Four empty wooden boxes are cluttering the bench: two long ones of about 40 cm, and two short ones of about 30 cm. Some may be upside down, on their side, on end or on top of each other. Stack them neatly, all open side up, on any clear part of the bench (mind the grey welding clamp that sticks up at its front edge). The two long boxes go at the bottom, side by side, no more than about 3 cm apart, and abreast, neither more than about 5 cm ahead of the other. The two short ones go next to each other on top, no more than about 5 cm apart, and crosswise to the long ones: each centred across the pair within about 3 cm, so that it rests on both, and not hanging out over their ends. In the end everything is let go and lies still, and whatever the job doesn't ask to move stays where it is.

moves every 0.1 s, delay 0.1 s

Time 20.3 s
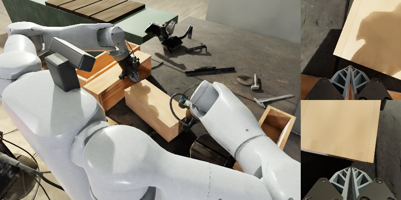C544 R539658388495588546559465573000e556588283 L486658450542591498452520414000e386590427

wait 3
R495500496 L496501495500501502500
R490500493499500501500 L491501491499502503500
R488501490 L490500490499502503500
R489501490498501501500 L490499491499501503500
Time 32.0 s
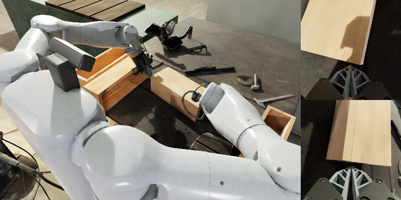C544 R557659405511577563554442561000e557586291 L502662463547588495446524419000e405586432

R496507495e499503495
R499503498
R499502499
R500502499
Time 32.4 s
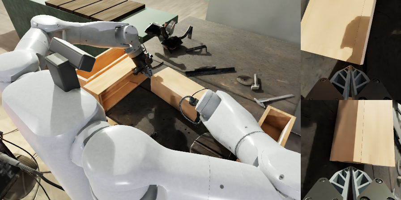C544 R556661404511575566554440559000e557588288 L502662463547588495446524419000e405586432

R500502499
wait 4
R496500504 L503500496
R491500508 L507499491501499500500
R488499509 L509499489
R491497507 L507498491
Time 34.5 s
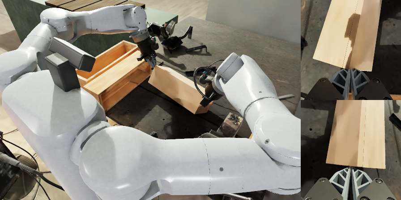C544 R557647407486589544567475570000e557579303 L507646463539591483442509419000e418580432

R499486510490499515500 L509489499493503502500
R498489509491499513500 L507491499494503502500
R497491508492499511500 L506493497495503502500
R495495506496499506500 L506496497497502501500
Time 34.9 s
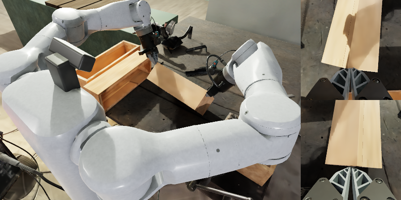C544 R558642409469590531569499572000e555578314 L508643464534590474439500421000e427579431

R495497506 L506498496
R494498504 L505499495
R494498503 L505499494
R493498503 L505499494
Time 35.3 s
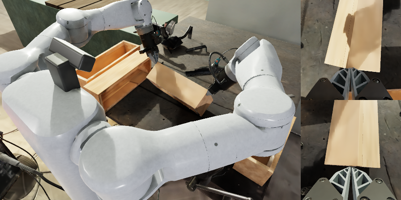C544 R558642410467590529569503572000e554578318 L508642465533590472439498421000e431580430

R493498503 L505499494
R494498503 L505499494
R494498503 L505499494
R498498507502499500500 L509499498501501497500
R502498511 L513499503503501495500
R503499512503499499500 L514499503503502495500
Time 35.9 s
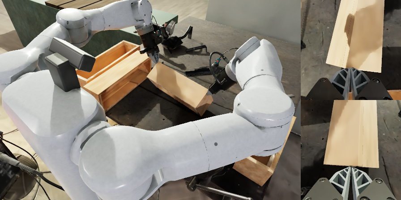C544 R560642410467590530570502572000e554578319 L509642466534590474439501421000e431580430

R503499514503498498500 L514501503503502495500
R504500514503498498500 L516502503504501494500
R503500515503499498500 L516502503504501494500
R499499512503499499500 L512501500503502496500
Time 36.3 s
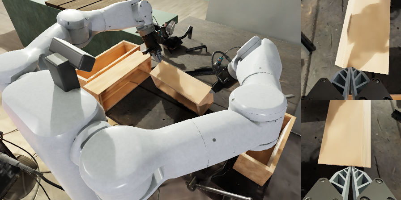C544 R564643415471590533570496572000e553579323 L514643470541589481439511421000e431581430

R499500512503498499500 L512501499502502496500
R500500513503498499500 L514502500503502495500
R500500514503499499500e495498511 L514502500503502495500e501498500
R499500513503499499500e495497510 L513502498502502495500e501497500
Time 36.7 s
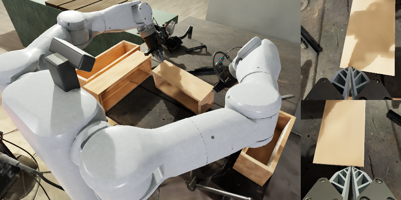C544 R567644418473589536570492571000e552579325 L517645473546588485440518422000e431581430

R496498511 L511500496502502497500
R496498511502498499500 L511499496502502497500
R496498511502498500500 L511499497501502496500
R495500511502498500500 L511500496501502496500
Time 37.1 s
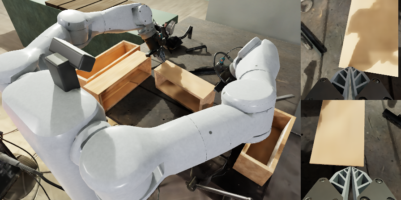C544 R569645420475590537569490571000e551579327 L519646475548587488441523423000e431581430

R495500510 L511501496501502497500
R495500509502498500500 L511501495501502497500
R494500509502498500500 L511500495501502497500
R494499509 L511500494500503497500
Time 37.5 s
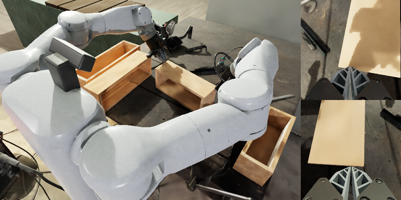C544 R571646421476589538569488571000e550580329 L520647476551586491442527423000e431582431

R494499509502498500500 L510500494500503497500
R494499508 L510500494500502497500
R494499508 L510499493500502498500
R493499508 L510499493500502498500
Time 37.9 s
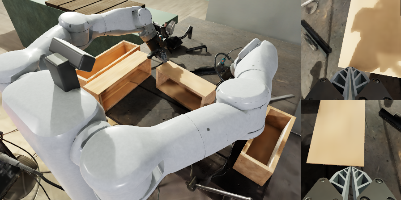C544 R572647423477589539569487571000e549581331 L521648477552585492442529424000e431583430

R493499507502498500500 L510499494500502497500
R493499507 L510500494500502497500
R493499507 L509500493500502498500
R493500508 L509501493500502498500
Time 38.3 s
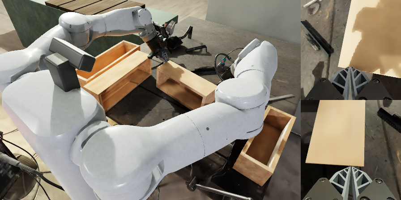C544 R573647423478589540569485571000e549581331 L522648478554584494443531424000e431583430

R493500508502498501500 L509502493500503498500
R493500507 L509503493500503498500
R493500507 L509504493
R492499507501499500500 L508504492
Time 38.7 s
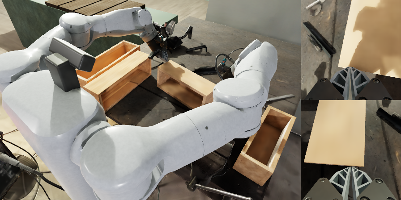C544 R574648424478589540568484571000e548582332 L523648479556583495443533425000e431584430

R491499507 L506504491
R490498506 L505503490
R491498505501498502500 L505503489
R491498505501498502500 L505504489
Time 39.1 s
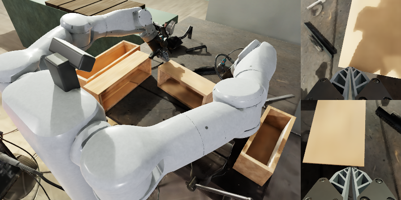C544 R574648425479589540569484571000e548582333 L524648480556583495443534425000e432584430

R491498505 L505503490
R490498506 L505503490
R490498506 L505503490
R490498505 L505503490
R495497502501498501540 L502501494500502500540
R499496499501499500540 L499498499500501500540
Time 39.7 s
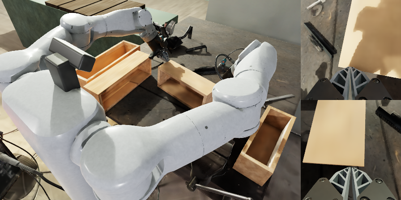C544 R574648424479589540569484571010e548582333 L524648480556582495444534425009e432584430

R503495496500500500530 L496497501500501500540
R500500500500500500510 L500500500500500500540
R500500500 L500500500500500500539
L500500499500501500524
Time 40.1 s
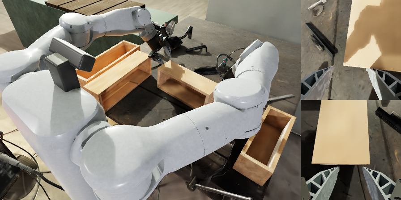C544 R574648424479589541569484571040e548582332 L523647481557582496444534425074e431583430

L500500498500501500508
hold
hold
hold
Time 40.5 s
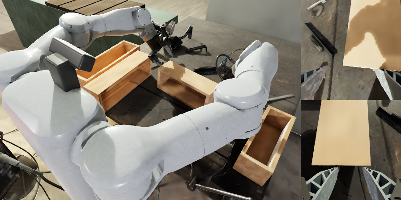C544 R574648424479589541568484571040e549582332 L523647480556582495443534425081e431583430

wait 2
L499496499500501501500e502496500
L495484496500506502500e503487499
L488468494501511504500e504476497
L479453497503513506500e504465496
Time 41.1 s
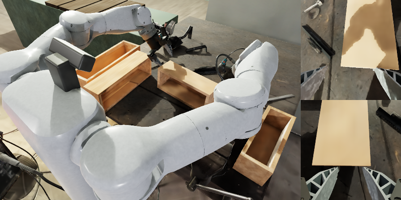C544 R574648424479589541568484571040e549582332 L521642477553584489436532430081e432578430

L471443501505514507500e503459493
L464439506507514508500e502458491
L462441509508512508500e501462490
L467450509507508507500e499469490
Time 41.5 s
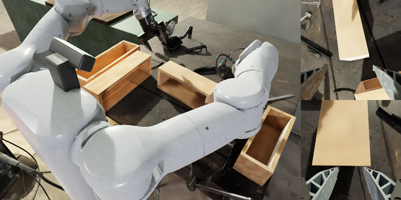C544 R574648424479589540568484571040e549582332 L509623477543589485422528445081e432566428

L478466507505504504500e499480493
L491485505503501502500e499491497
L497496502
hold
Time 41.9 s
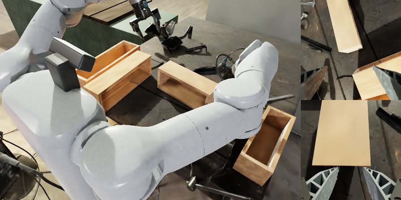C544 R574648424479589540568484571040e549582332 L502611479537592488417527451081e432558425

hold
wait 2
L501503497500502501500e501499499
L503512488502505506500e505498497
L504524477504509514500e511496494
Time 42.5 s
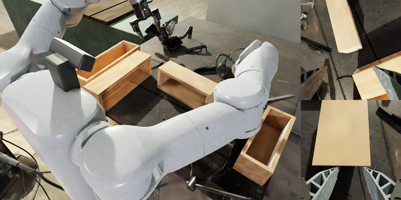C544 R574648424479589540568484571040e549582332 L502613478535593488416526452081e433558425

L505532465505514520500e519495491
L500539459507519525500e525494487
L493542456509522529500e528492484
L485542458512524532500e530492480
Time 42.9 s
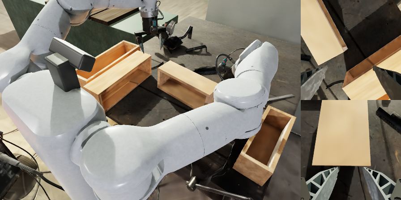C544 R574648424479589540568484571040e549582332 L502626465504600492404502473081e440556421

L478539462514527534500e532492477
L471533468515528535500e532493475
L467524476516529535500e531494473
L465515483517530534500e529494471
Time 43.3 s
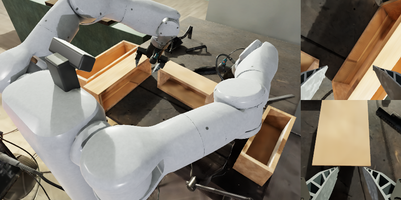C544 R574648424479589540568484571040e549582332 L490642451455586525413452508081e453553410

L466508489517529532500e527494470
L470501494515528529500e524496471
L474496498513526527500e521497473
L479493500511522523500e518499475
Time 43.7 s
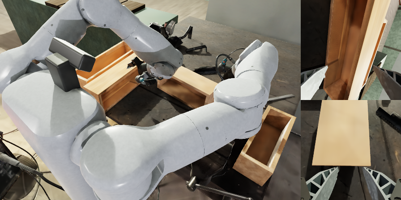C544 R574648424479589540568484571040e549582332 L479643449444558559442421522081e462551401

L484493500509518519500e514500479
L489493501507513514500e510500484
L493495500504508508500e506500490
L497497501502503503500e502499496
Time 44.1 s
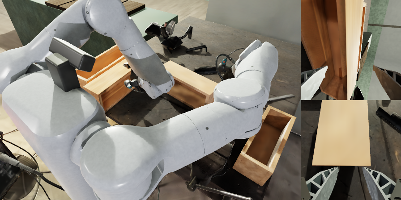C544 R574648424479589540568484571040e549582332 L474641449448537577468408522081e467551393

L499498501
hold
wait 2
L491506515e498503507
L475518541e493510521
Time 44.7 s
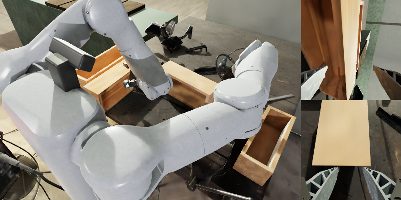C544 R574648424479589540568484571040e549582332 L473641450449535579469407522081e467551393

L466523546e491513526
L476514524e494508515
L492505505
hold
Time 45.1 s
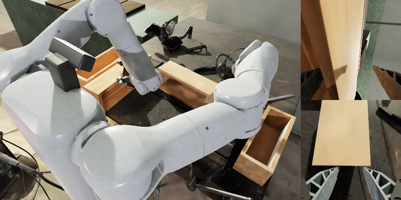C544 R574648424479589540568484571040e549582332 L465646463449535579470407521081e465554399

hold
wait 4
L497498502500501500460
L494496504500501500460
L492493506500500500460
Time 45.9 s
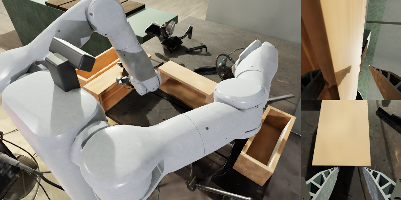C544 R574648424479589540568484571040e549582332 L464647463450536579470407522058e465554400

L492492506500500500460e500492494
L492491506501500500463e500492493
L493491506501500500479
L493494505500500500487
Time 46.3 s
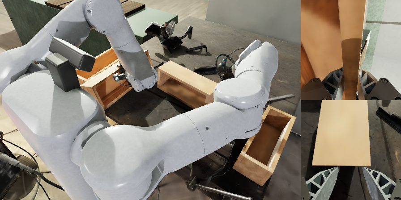C544 R574648424479589540568484571040e549582332 L461644465450536579470407523014e464551399

L492493506500500500487
L492491507501500501487
L492489507
L495476505
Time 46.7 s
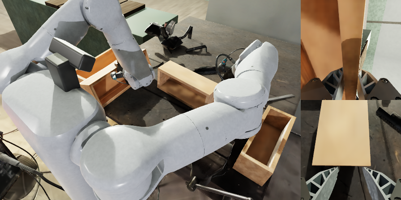C544 R574648424479589540568484571040e549582332 L458643467450536579470408523014e462549399

L499464503
L502460503498500494490
L503464502494500489490
L502468503494500488490
